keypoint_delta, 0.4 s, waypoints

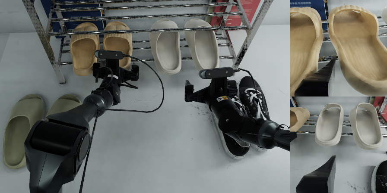R 182 638 450, -11 46 88, 99 -1 13, 99. L -92 690 560, 7 47 88, 100 0 -8, 99. Camera 777, 0 85 53, 100 0 0

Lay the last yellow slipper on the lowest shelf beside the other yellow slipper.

R500500500496500500505500501 L494474441503500500494501499
